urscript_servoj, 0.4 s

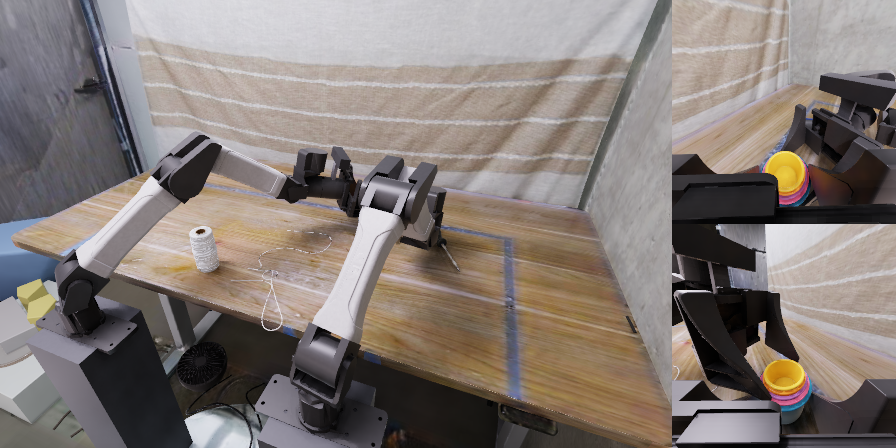R joints -10 142 85 45 -73 -11, 549 -181 23, 44 90 -6, 90 -44 -1, 74. L joints -31 146 110 23 25 6, 553 -162 59, 54 -81 -21, -83 -55 -1, 74. Camera -293 -387 539, 80 30 -53, 35 -94 0
servoj([-0.1701, 2.4776, 1.4771, 0.7854, -1.2811, -0.1941]) # right
rq_move(2) # right
servoj([-0.5486, 2.5534, 1.9201, 0.4007, 0.4279, 0.1116]) # left
rq_move(0) # left

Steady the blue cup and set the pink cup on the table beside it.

servoj([-0.1706, 2.4958, 1.4784, 0.7709, -1.2801, -0.2053]) # right
rq_move(0) # right
servoj([-0.5506, 2.5563, 1.9198, 0.3955, 0.4206, 0.0980]) # left
